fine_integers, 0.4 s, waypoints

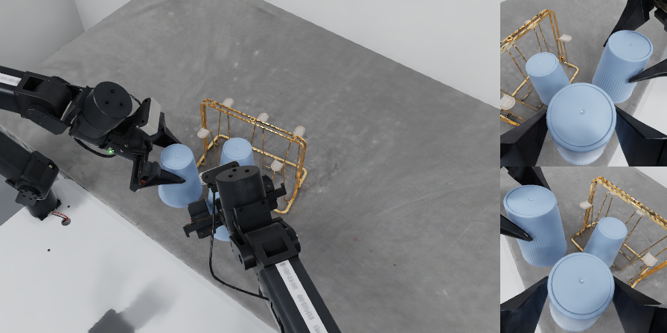R 165 -64 179, 43 64 -64, 86 -51 7, 65. L 164 41 188, 47 -62 -63, -80 -60 0, 64. Camera -170 -358 896, 47 34 -82, 60 -80 1
16509,-6382,17905,-21981,-13053,-10862,6472,16389,4099,18798,22703,-11271,10790,6390

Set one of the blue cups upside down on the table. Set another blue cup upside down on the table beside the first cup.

15526,-5957,12622,-21860,-12877,-11112,2333,15342,3422,13194,22353,-11227,10954,2348
